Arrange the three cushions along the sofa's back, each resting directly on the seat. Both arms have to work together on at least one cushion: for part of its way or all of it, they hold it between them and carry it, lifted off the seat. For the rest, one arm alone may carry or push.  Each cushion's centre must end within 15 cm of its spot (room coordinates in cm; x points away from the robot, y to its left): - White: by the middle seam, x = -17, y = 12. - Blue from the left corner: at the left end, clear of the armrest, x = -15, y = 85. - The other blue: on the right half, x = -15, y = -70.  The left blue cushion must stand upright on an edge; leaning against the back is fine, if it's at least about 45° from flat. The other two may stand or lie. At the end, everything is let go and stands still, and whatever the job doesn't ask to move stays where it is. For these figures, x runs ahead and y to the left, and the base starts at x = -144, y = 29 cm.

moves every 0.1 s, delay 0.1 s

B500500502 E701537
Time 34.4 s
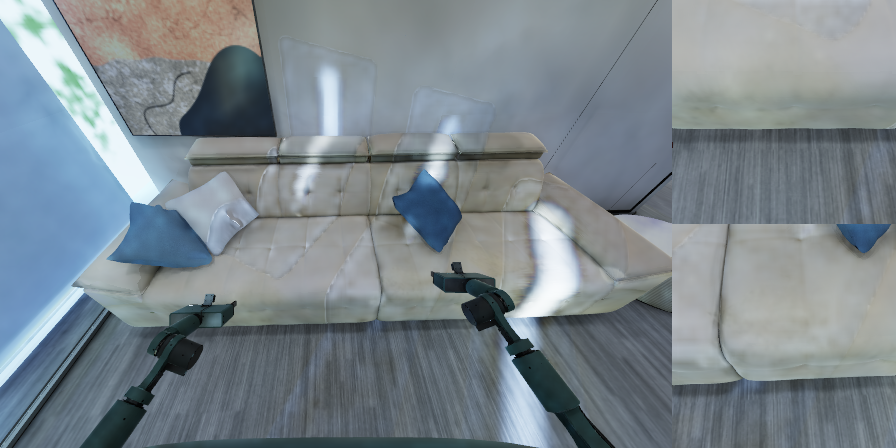C541 R597675375500566575600500499086e604640249 L396691356500569572600499501086e390643230 E504542

R503501500 L497502499 E701537
R503501499 L497502500 E657515
L498501500 E586501
L498501500 E522500
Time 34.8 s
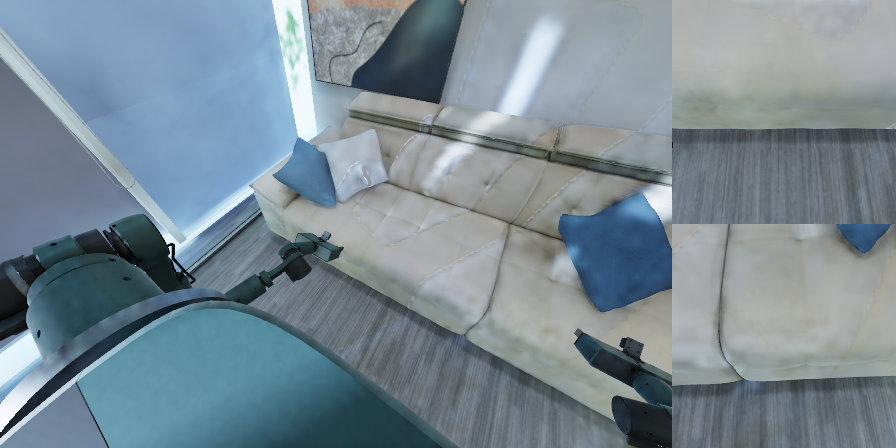C547 R661673285546566559579501438086e590638180 L489689392544569558580499440086e408641295 E536549

L498502500
hold
L498501502e499500500
L494503505500498498500e495499500
L488505509500495495500e489499500
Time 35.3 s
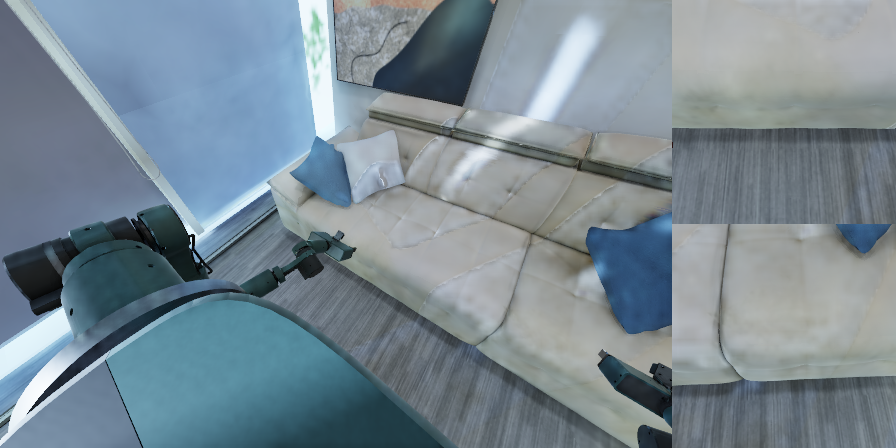C547 R663673278548566557576501435086e587638176 L495690392546569556578499437086e410641299 E540549

L481507513501493494500e484498500
L475509515501492492500e480497500
L471509517501492490500e476495501
L466508518501492489500e473494501
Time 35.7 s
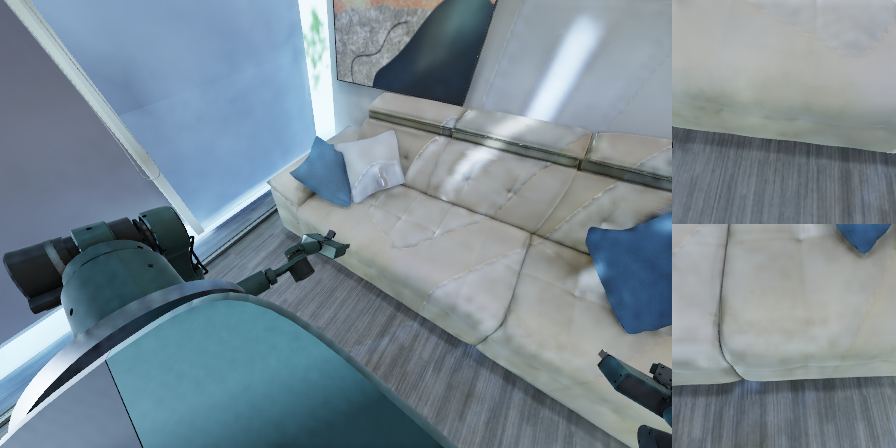C547 R663673278548566557576501435086e587638176 L487692398548563561584489446086e403640299 E540549

L463506517500493487500e471492501
L462505514499494486500e470491502
L461503512498495485500e470489502
L459500510498497484500e469487503
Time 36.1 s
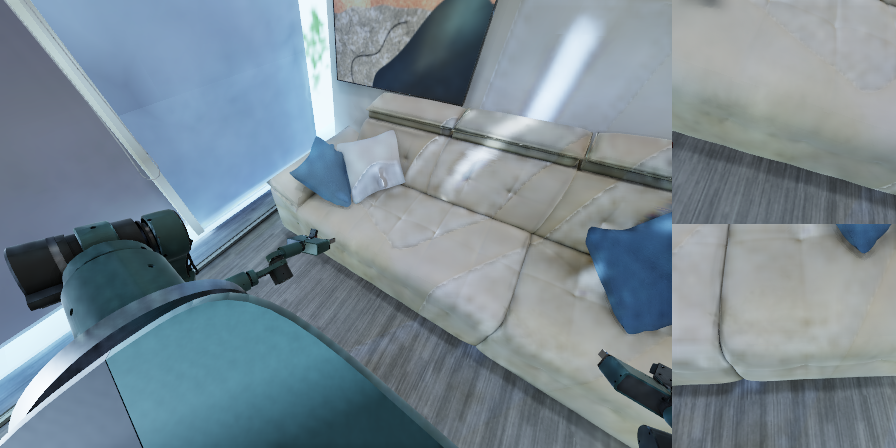C547 R663673278548566557576501435086e587638176 L472695405553553566585471456086e391637300 E540549

L460497506496498484500e469486503
L461495502495500485500e470485504
L463493499494501486500e473484504
L466491496492502486500e475484504
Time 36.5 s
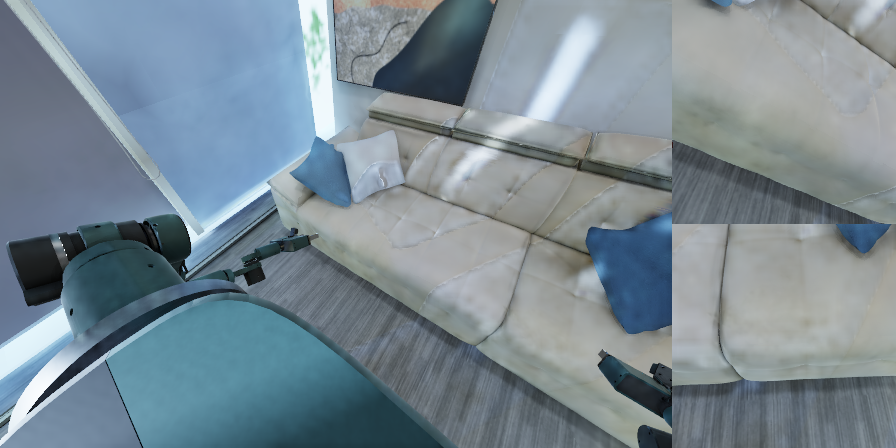C547 R663673278548566557576501435086e587638176 L455693408563543565576447461086e379631302 E540549

L468490493491503487500e477484505
L471490492491503488500e480485504
L474490491491504490500e483486505
L479491491492504492500e486488504
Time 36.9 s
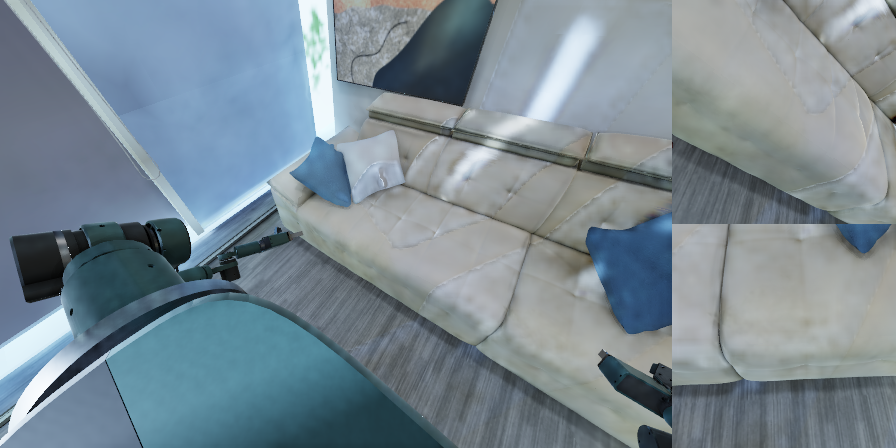C547 R663673278548566557576501435086e587638176 L442688405573537557562428467086e370624303 E540549

L484492492493503494500e489490504
L488494494495502496500e492493502
L493497497497501498500e496496502
L498499499e499499501
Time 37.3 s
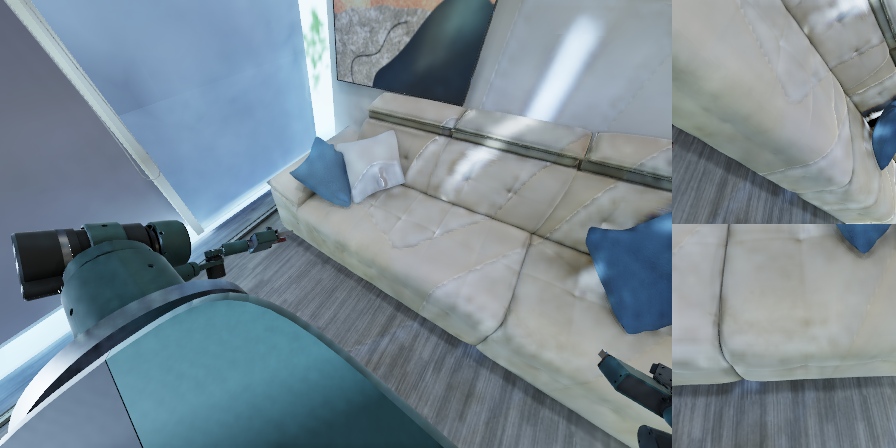C547 R663673278548566557576501435086e587638176 L436685402579536550554421472086e365621305 E540549

hold
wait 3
B505498496
B509496493
B514495490
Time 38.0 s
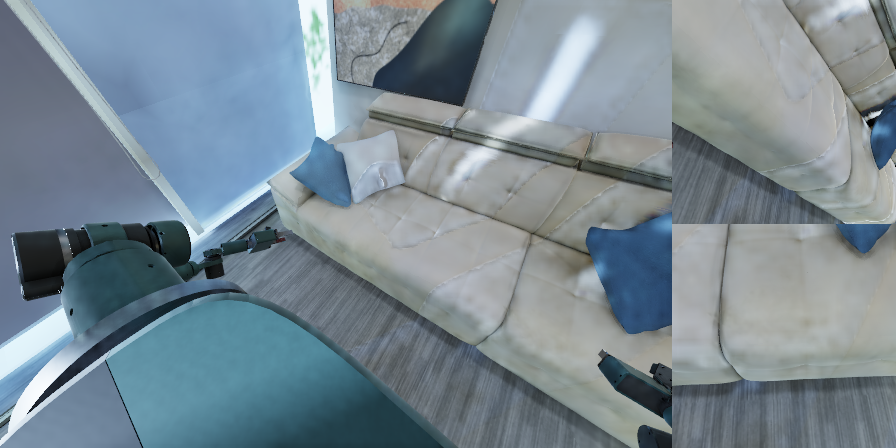C547 R663673278548566557576501435086e588638176 L435685402579536550554420473086e365620305 E540549

B517493489
B518493488
B518492487
B517492487
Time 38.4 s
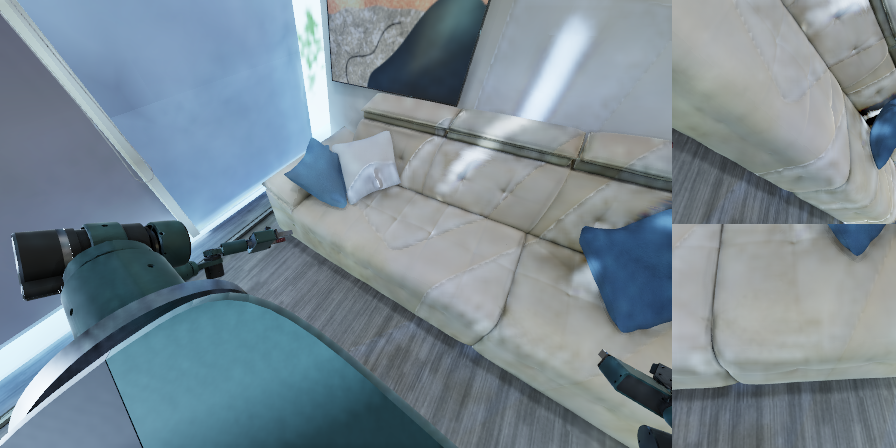C547 R663673278548566557576501435086e587638176 L435685402579536550554420473086e365620305 E540549

B517492487
B517493488
B518493487
B518493487
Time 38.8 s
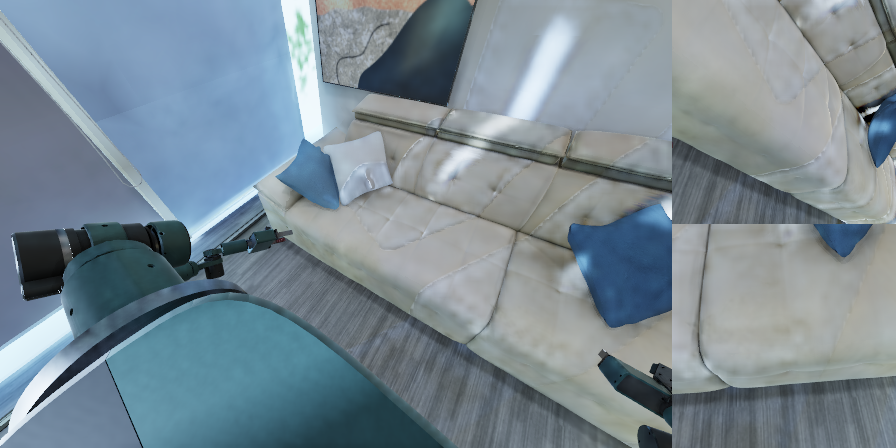C547 R663673278548566557576501435086e587638176 L435685402579536550554420473086e365620305 E540549

B518492487
B518492487
B517492488
B517493488
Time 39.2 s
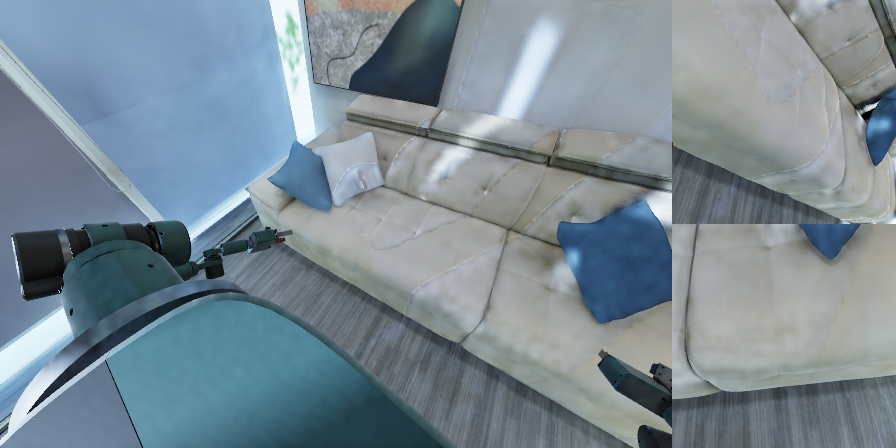C547 R663673278548566557576501435086e587638176 L435685402579536550554420473086e365620305 E540549

B517493487
B518493487
B518492487
B518492487
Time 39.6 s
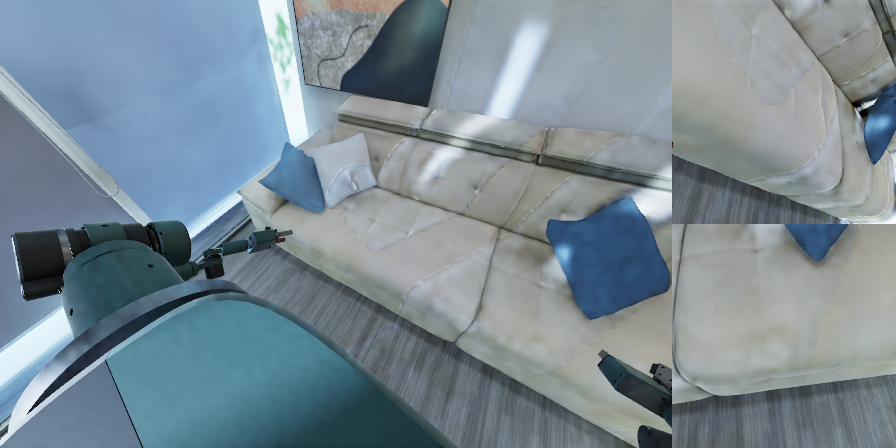C547 R663673278548566557576501435086e587638176 L435685402579536550554420473086e365620305 E540549

B518492488
B518492487
B518493487
B518493487
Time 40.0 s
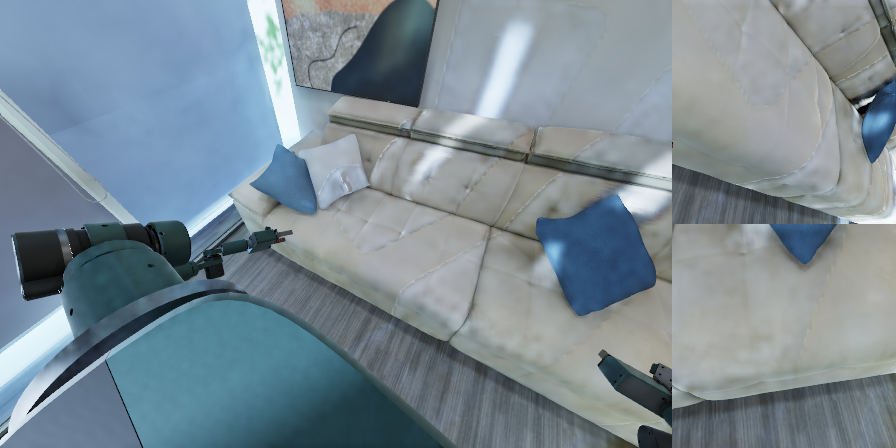C547 R663673278548566557576501435086e587638176 L435685402579536550554420473086e365620305 E540549

B517493487
B517493488
B517492488
B518492488
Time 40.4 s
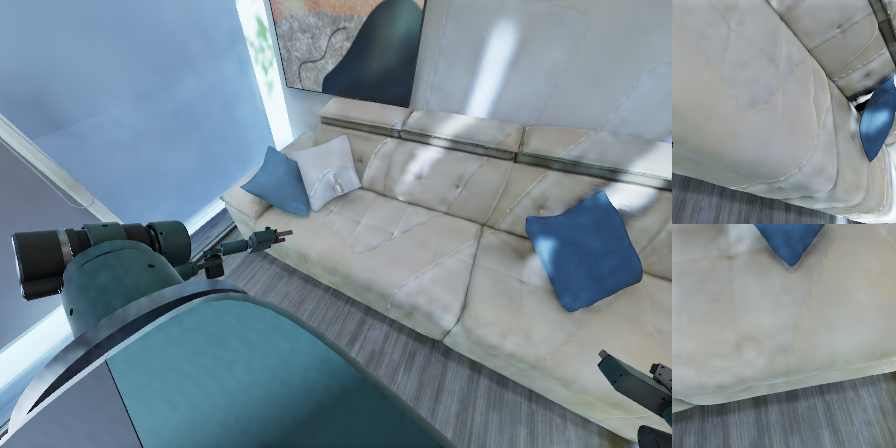C547 R663673278548566557576501435086e587638176 L435685402579536550554420473086e365620305 E540549

B518492487
B518492487
B518493487
B518493487
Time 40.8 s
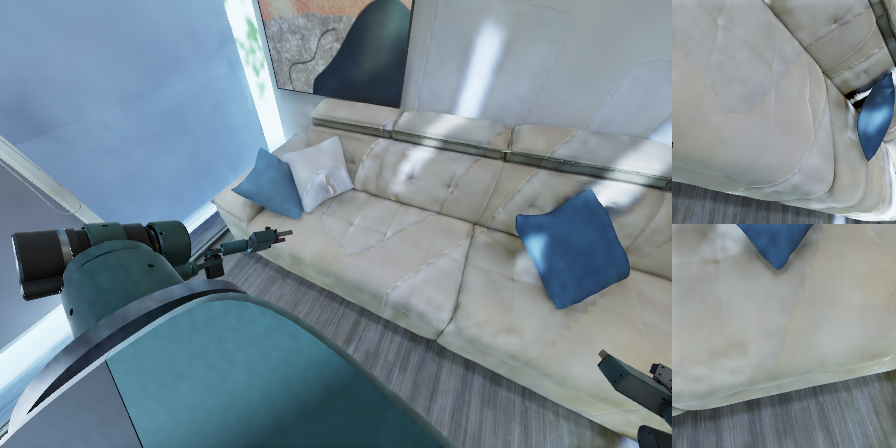C547 R663673278548566557576501435086e587638176 L435685402579536550554420473086e365620305 E540549

B518493487
B518493488
B517492488
B517492487
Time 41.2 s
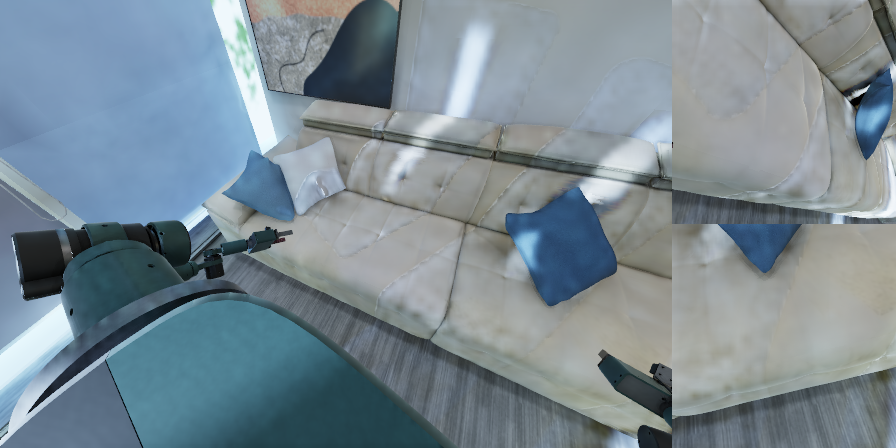C547 R663673278548566557576501435086e587638176 L435685402579536550554420473086e365620305 E540549

B517492487
B518493487
B518493488
B518493487
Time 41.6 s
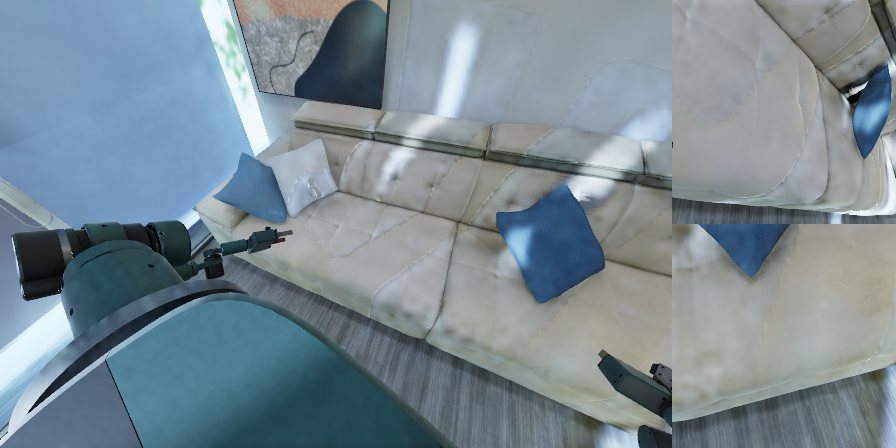C547 R663673278548566557576501435086e587638176 L435685402579536550554420473086e365620305 E540549

B518493487
B518493487
B518492487
B518492488
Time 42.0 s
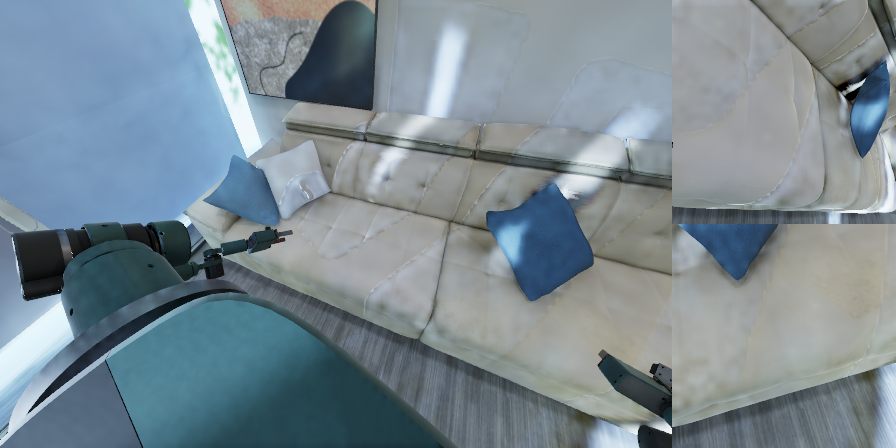C547 R663673278548566557576501435086e587638176 L435685402579536550554420473086e365620305 E540549

B518492488
B518493487
B518493487
B518493487
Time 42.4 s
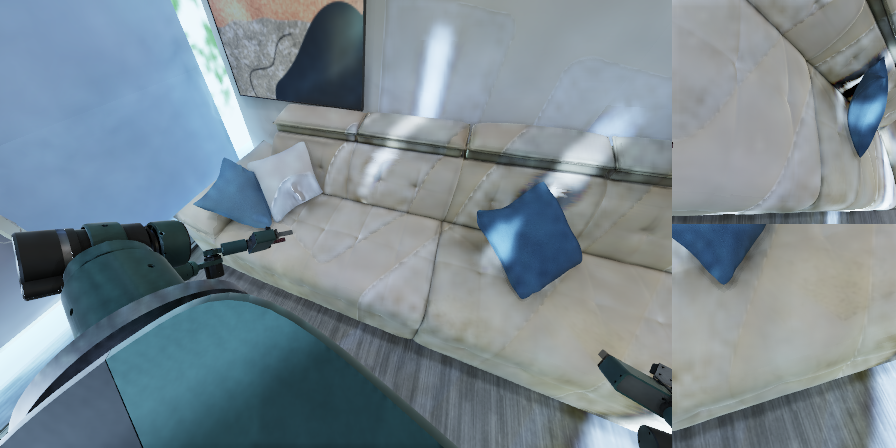C547 R663673278548566557576501435086e587638176 L435685402579536550554420473086e365620305 E540549

B518493487
B518493487
B517493488
B517492488
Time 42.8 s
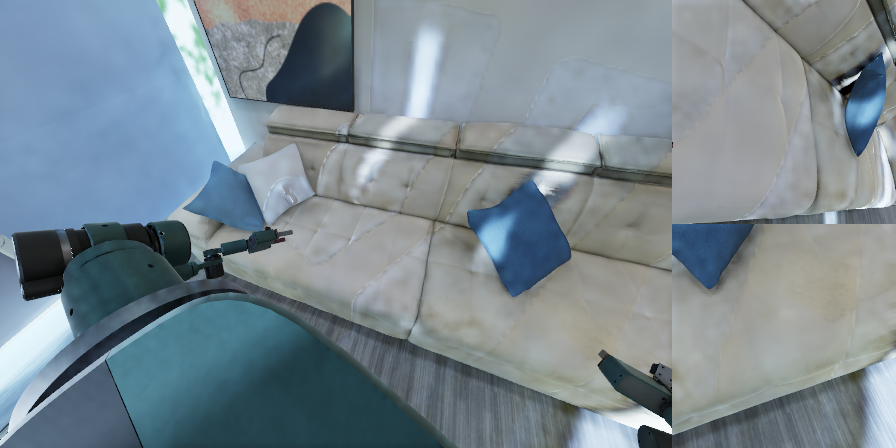C547 R663673278548566557576501435086e587638176 L435685402579536550554420473086e365620305 E540549

B517492488
B518492487
B518493487
B518493487
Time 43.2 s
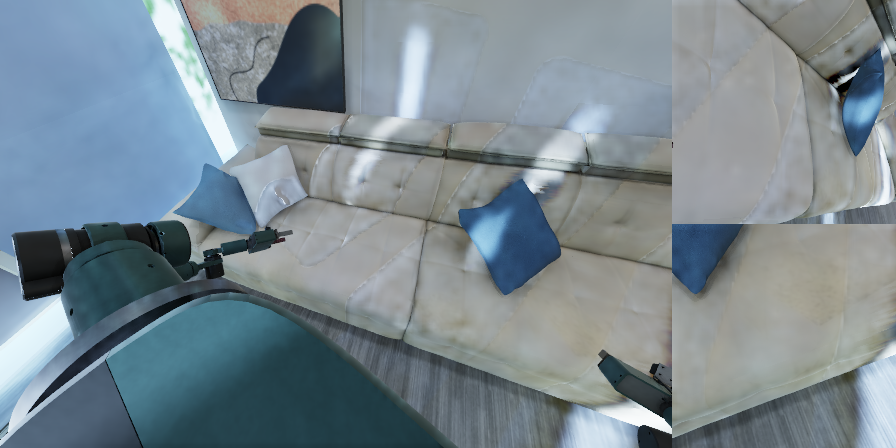C547 R663673278548566557576501435086e587638176 L435685402579536550554420473086e365620305 E540549

B518493487
B518493487
B518493487
B518493487
